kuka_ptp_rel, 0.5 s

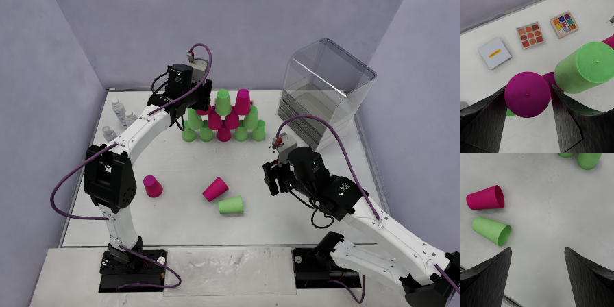R joints 44 49 47 -35 8 7, 210 -136 216, 69 43 -58, 53 -85 0, 62. L joints -24 107 94 -16 0 0, 504 92 232, 80 -34 -49, -39 -92 0, 49. Camera -168 1 946, 53 -1 -85, -1 -100 0

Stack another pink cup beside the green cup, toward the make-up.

R: GRIP(62.1)
L: PTP_REL {A1 -0.14, A2 -0.02, A3 0.00, A4 -0.01, A5 -0.12, A6 -0.07}
L: GRIP(6.3)
